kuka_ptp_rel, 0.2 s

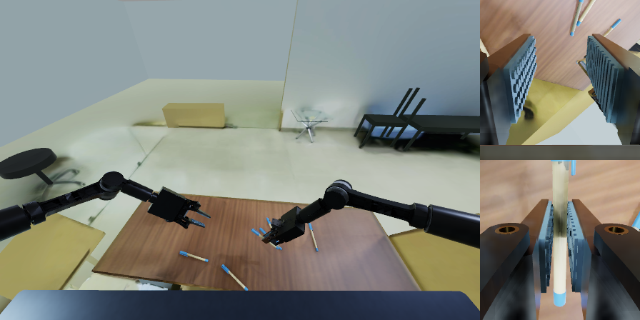R joints -24 42 -97 88 50 -25, 432 -107 132, 9 47 -88, 93 -35 -9, 9. L joints 21 30 -87 47 -58 136, 467 150 217, -2 -76 -65, 65 -50 57, 33. Torso joints 324. Base. Camera 106 -1 820, 78 1 -63, 0 -100 -1

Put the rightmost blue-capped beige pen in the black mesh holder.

R: PTP_REL {A1 0.80, A2 8.83, A3 8.04, A4 5.58, A5 -0.27, A6 -12.94}
R: GRIP(7.3)
L: PTP_REL {A1 3.54, A2 -0.12, A3 -2.52, A4 -4.27, A5 4.77, A6 0.11}
L: GRIP(34.9)
